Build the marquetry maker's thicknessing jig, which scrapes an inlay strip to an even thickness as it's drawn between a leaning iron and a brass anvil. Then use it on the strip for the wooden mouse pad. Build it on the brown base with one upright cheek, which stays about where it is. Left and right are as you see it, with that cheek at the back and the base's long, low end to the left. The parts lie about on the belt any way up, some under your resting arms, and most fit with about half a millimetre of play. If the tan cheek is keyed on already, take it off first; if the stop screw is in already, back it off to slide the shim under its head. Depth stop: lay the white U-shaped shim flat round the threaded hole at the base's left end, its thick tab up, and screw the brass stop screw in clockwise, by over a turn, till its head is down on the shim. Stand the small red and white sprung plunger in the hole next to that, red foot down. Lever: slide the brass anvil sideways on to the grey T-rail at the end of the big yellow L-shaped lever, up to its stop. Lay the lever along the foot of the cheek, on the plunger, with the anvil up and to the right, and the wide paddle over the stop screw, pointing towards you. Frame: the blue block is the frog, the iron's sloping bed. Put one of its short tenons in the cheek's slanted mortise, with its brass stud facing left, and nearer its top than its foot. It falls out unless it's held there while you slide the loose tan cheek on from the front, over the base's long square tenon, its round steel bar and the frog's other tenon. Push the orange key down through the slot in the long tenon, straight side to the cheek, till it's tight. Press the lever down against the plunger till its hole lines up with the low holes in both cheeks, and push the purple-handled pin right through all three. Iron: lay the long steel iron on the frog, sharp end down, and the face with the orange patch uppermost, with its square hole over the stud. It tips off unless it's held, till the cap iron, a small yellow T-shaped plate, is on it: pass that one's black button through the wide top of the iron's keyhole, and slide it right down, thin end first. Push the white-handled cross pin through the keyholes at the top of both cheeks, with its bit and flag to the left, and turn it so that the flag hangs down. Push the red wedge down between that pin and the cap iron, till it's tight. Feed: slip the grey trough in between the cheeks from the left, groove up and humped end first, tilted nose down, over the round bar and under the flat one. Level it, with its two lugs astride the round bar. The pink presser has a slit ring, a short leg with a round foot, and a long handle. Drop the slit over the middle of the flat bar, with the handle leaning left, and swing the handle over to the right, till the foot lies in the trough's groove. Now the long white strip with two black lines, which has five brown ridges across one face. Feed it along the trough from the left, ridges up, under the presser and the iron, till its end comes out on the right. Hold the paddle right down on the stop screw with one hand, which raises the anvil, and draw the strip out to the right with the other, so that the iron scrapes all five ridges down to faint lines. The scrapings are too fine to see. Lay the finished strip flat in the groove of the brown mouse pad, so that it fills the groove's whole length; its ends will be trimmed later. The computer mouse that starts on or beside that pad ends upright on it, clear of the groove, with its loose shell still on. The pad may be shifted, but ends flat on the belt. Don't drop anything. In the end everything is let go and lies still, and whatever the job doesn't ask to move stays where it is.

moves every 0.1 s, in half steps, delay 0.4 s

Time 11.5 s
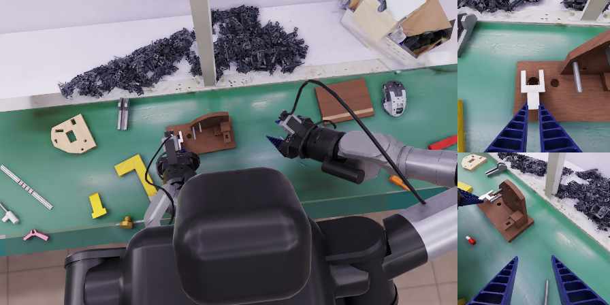C578 R532757319435563543555500584051e616662266 L462782312488571569599500517016e436725209

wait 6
L500506500500502498490
L500510498498504498490
L498514496
L500512498498504500490e471498518
L500506498e472498520
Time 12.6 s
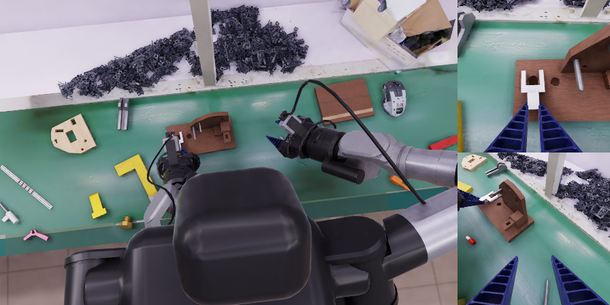C578 R532757319435563543555500584051e616662266 L463783312489571569599500516016e434725211

hold
hold
hold
L502500500498500500514
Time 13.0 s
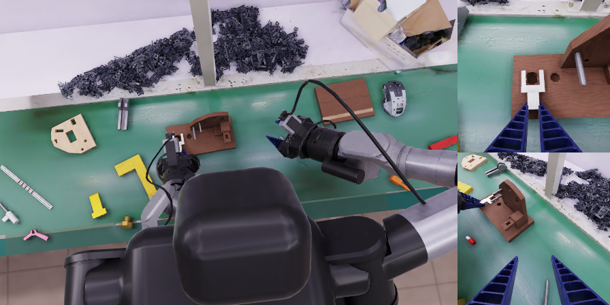C578 R532757319435563543555500584051e616662266 L463785311491572569599499513016e430724212

L500500500500500500511
L500500502500500500508
hold
hold
hold
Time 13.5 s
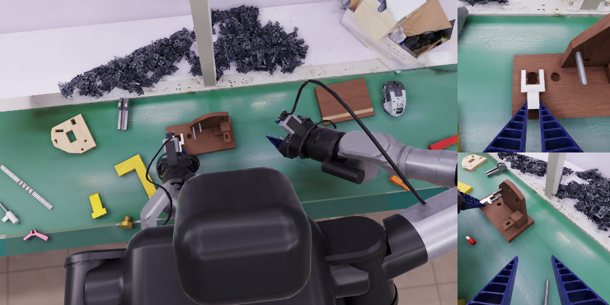C578 R532757319435563543555500584051e616662266 L463785311491572568599499513022e429724213

L501486488
L502472474
L504466466
L503464464500502498500
L482474441497524486523e401452459
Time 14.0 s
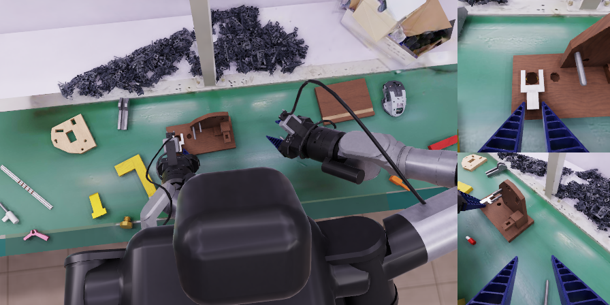C578 R532757319435563543555500584051e616662266 L463785311491573568599500513026e429724212

L462482421494544477523e331406456
L438486417497542480512
L441486422504536478500
L438496415505524480500
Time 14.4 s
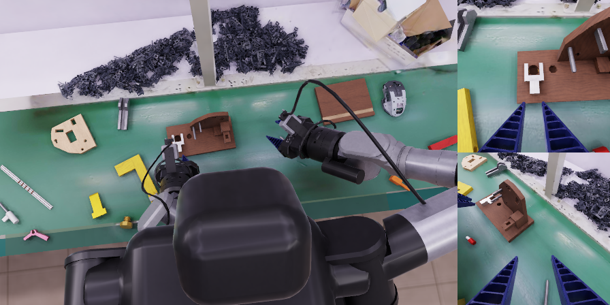C578 R532757319435563543555500584051e616662266 L463779303496573568600497509031e424720207

L438500413509514483500
L436504411511506487500
L432504411515500491500
L432502411518490497500
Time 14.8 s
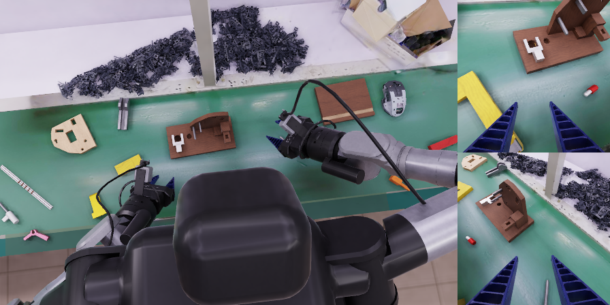C578 R532757319435563543555500584051e616662266 L452776286528571565596480480048e395697197

L430504411520484503500
L430504411523476514500
L428504413524470524500
L443504428518474523500
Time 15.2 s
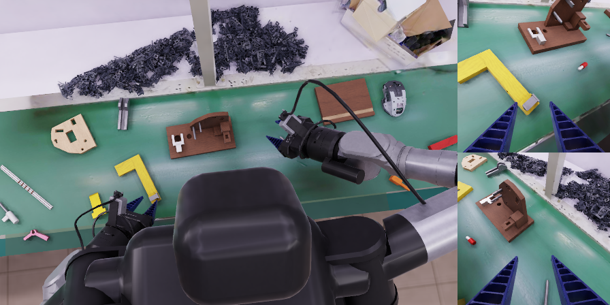C578 R532757319435563543555500584051e616662266 L441774269538559571593474473048e398682181

L458502445515478521500
L473500464511484515500
L482504475505490508500e530506496
L489500487504494504500e508502499
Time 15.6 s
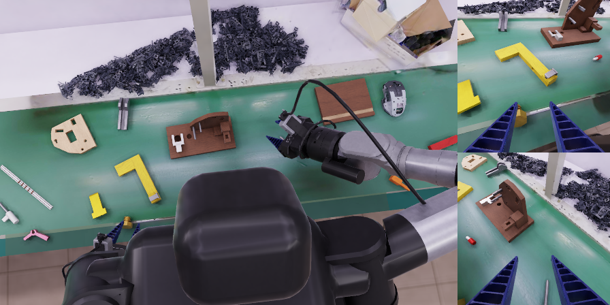C578 R532757319435563543555500584051e616662266 L428774253519548586598489485048e424681163

L497500492
L500500494
hold
hold
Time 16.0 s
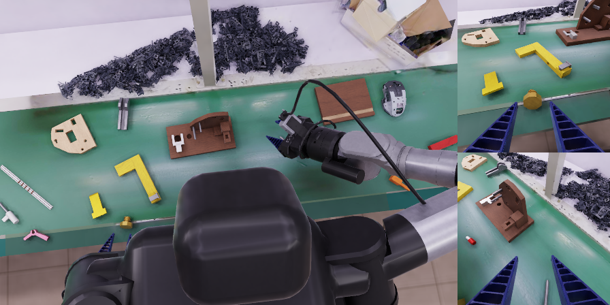C578 R532757319435563543555500584051e616662266 L422774246506543590600499494048e436683161

hold
hold
hold
hold
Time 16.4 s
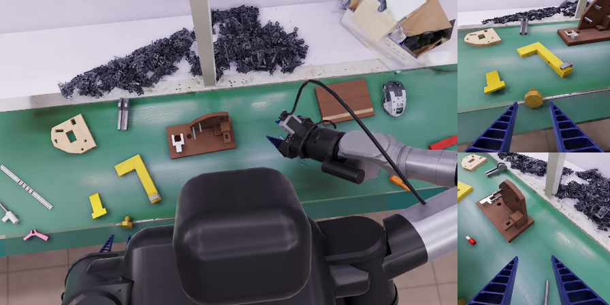C578 R532757319435563543555500584051e616662266 L422774246505542590600499495048e436684161

hold
L502512504514498501500
L501524508528496500500
L499536516518496497500
L497536518
L499520518
L501516516e481512511
L501516514e479510511
L505516510
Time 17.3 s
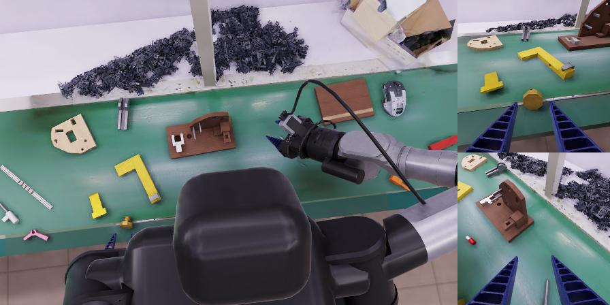C578 R532757319435563543555500584051e616662266 L422779247503531595600499497048e438693166

L503514510
L501512510
L501508508
L501508508
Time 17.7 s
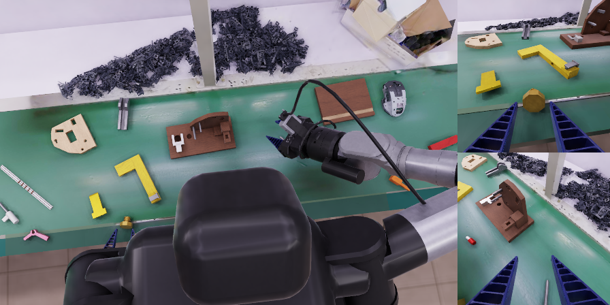C578 R532757319435563543555500584051e616662266 L422783250503531595600499497048e436697168

L501510510
L501506508e486504505
L502502504500502500460e486498501
L504502502498502500460
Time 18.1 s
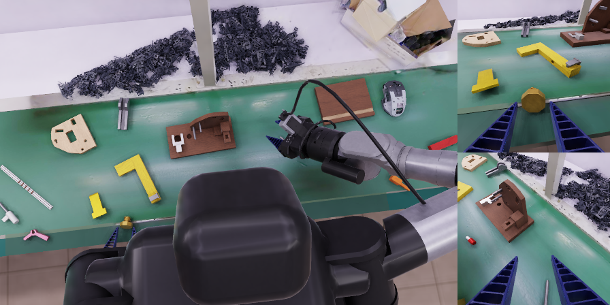C578 R532757319435563543555500584051e616662266 L422785251503531595600499497048e435698169

L502502502500500500465
L502502502500500500465
L500502502500502500465
hold
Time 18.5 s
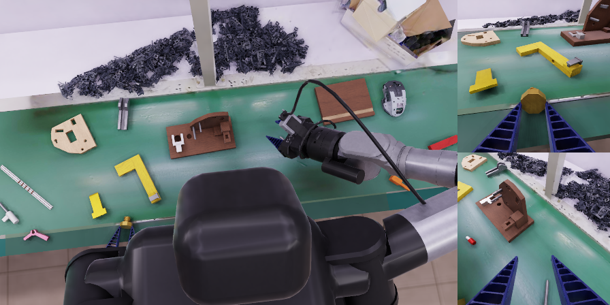C578 R532757319435563543555500584051e616662266 L422786252503531595600499497035e434699170

hold
hold
hold
hold
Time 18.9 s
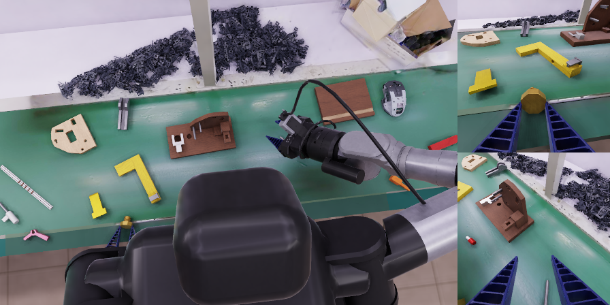C578 R532757319435563543555500584051e616662266 L422786252504530595600499496035e434699170

hold
L501480486
L500460472
L500450468500498496490
L502450476501496492490
L510464503494488468490
L518478527490480443490
L527482542491480435490
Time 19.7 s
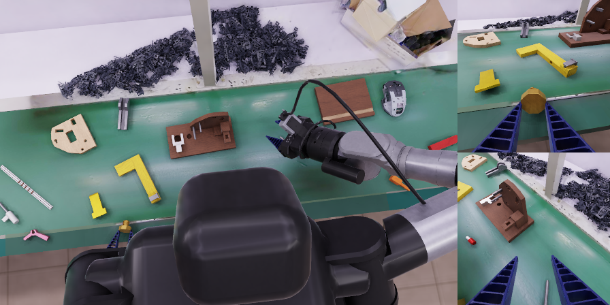C578 R532757319435563543555500584051e616662266 L422781249504531595600499496035e433694167

L527488542491480435490
L525490544491480435490
L527490548491480435490
L528488550489480437490
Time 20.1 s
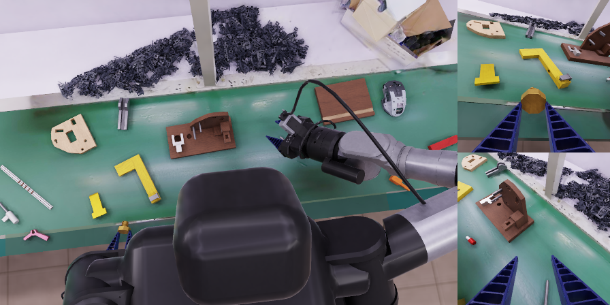C578 R532757319435563543555500584051e616662266 L424776250503536593595469509035e431687163

L530488550486480439490
L532486556482478441490
L534488561476478440490
L535484565474480442490
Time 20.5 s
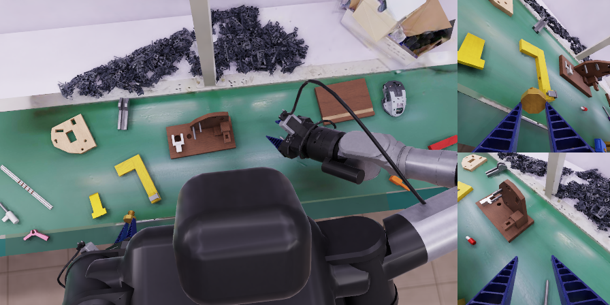C578 R532757319435563543555500584051e616662266 L428775258507543590566431528035e422685165

L535484565472482444490
L535484567472480444490
L533484567470478444490
L535484569465476451490
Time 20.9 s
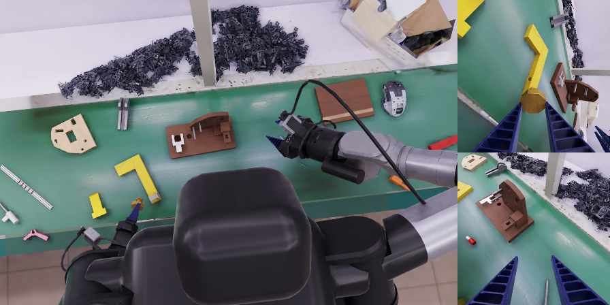C578 R532757319435563543555500584051e616662266 L433775268513555583523417551035e413685170

L535482573463474457490
L536478579459466463490e572610553
L534482581454466473490e566618589
L538480583450464472490e545608630
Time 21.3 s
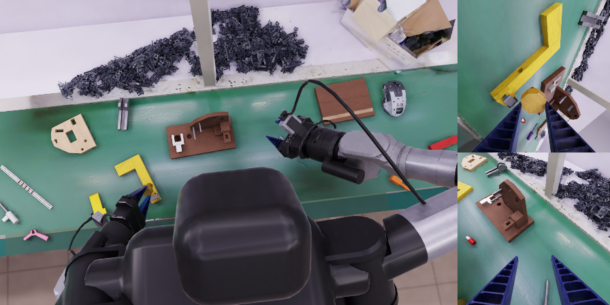C578 R532757319435563543555500584051e616662266 L440775279525567570479433571035e408692178

L538476585452464474490
L534484579455460487490
L533488575458454497490
L537488567461452507490
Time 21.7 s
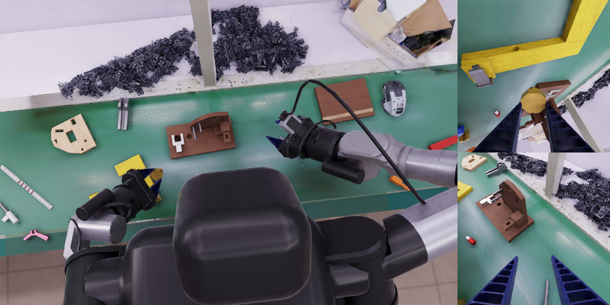C578 R532757319435563543555500584051e616662266 L447775292529582549447471580035e418712192

L534488563463450517490e535500653
L536490559463450519490e537480653
L530494558464452521490
L527510542473466514490
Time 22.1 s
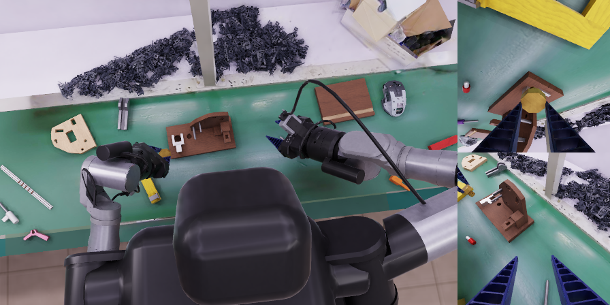C578 R532757319435563543555500584051e616662266 L453773307522594527420501560035e426724224

L514526529483480511490e509468567
L505530510492490505490e488480531
L498524506
L500516500
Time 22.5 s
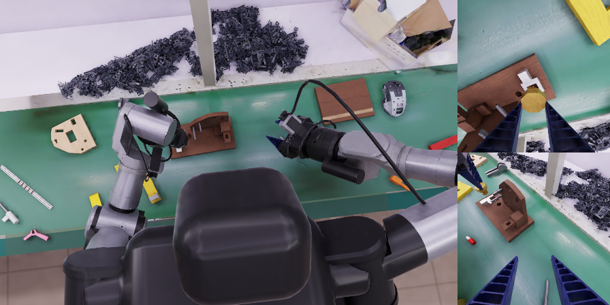C578 R532757319435563543555500584051e616662266 L459772317503600505403502526035e434720252

L500508500
Le477490506
Le477490508
hold
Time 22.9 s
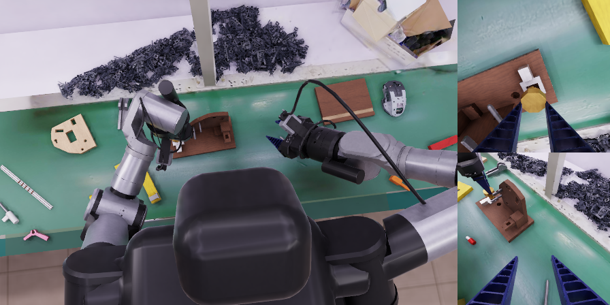C578 R532757319435563543555500584051e616662266 L460777320499600499402499520035e434717260

hold
hold
hold
hold
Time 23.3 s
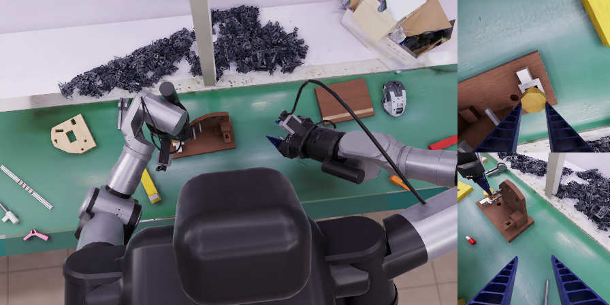C578 R532757319435563543555500584051e616662266 L460778320499600499402499520035e431716260

hold
L500502502
L500504506
L498504502
L500502500e471486510
L500504500e467482514
L494504504
L500504500
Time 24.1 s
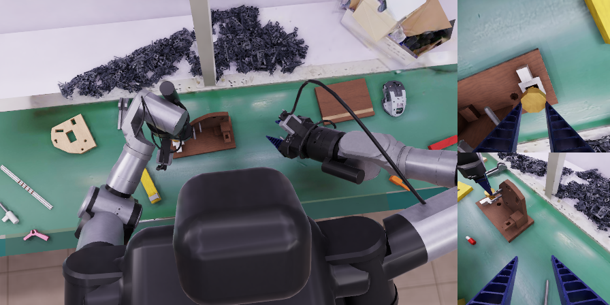C578 R532757319435563543555500584051e616662266 L460779321499600500402499520035e431715261

L500504500
L500504498e481488507
L500504498e477486508
L496504500
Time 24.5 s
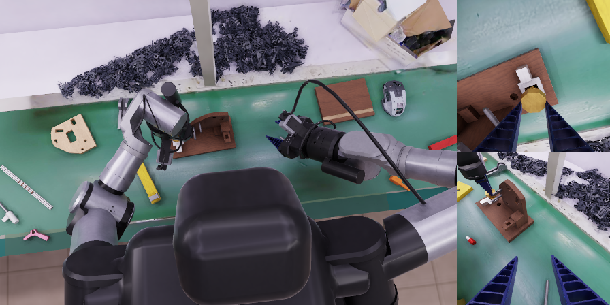C578 R532757319435563543555500584051e616662266 L460779321499600500402499520035e427713263

L500504500
L498504500
hold
hold
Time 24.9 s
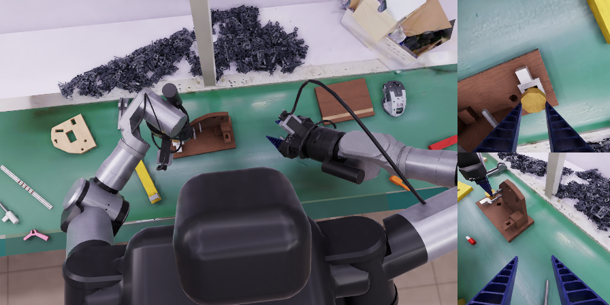C578 R532757319435563543555500584051e616662266 L460780321499600500402499520035e425712264

hold
L502502500500542500490
L502504500500584500490
L502506500500596500490
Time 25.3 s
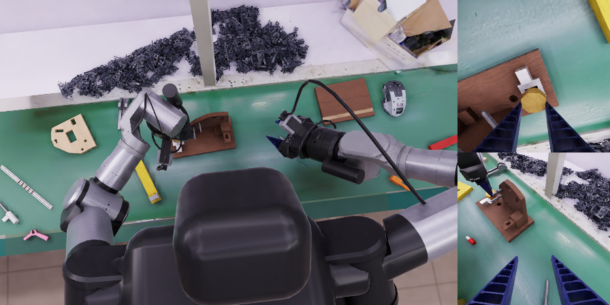C578 R532757319435563543555500584051e616662266 L460780321499600500402499520035e424711264

L502506500500596500490
L502504500500594500490
L502502498500594500490
L502498498500594500490
L502498498500596500490
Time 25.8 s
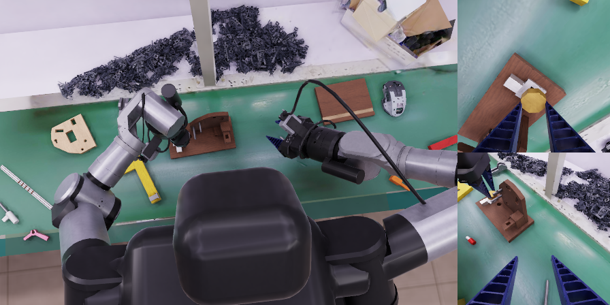C578 R532757319435563543555500584051e616662266 L460781321499600500431499572035e421708266

L500502498500596500490
L500504500500594500490
L500506500500594500490
L500504500500596500490e509494511
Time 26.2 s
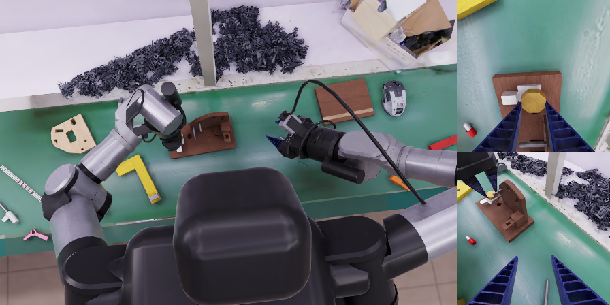C578 R532757319435563543555500584051e616662266 L461781321499600500497500600035e418703270

L500502500500596500490e509496509
L500498500500594500490
L500498500500594500490
L500502500500594500490
